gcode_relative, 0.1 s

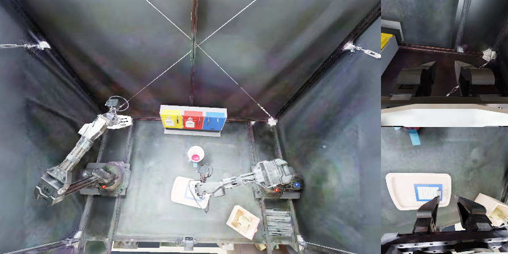R -61 -83 97, 9 -16 -98, -12 -98 14, 40. L 253 376 275, 38 -2 -92, -9 99 -6, 30. Camera -177 9 1139, 44 0 -90, 2 -100 1

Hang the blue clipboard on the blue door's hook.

T1 G91 G1 X-3.4 Y5.0 Z-7.8 A0.7 B1.0 C-1.3 S39.6
T2 G91 G1 X0.0 Y0.0 Z0.0 A0.0 B0.0 C0.0 S30.0
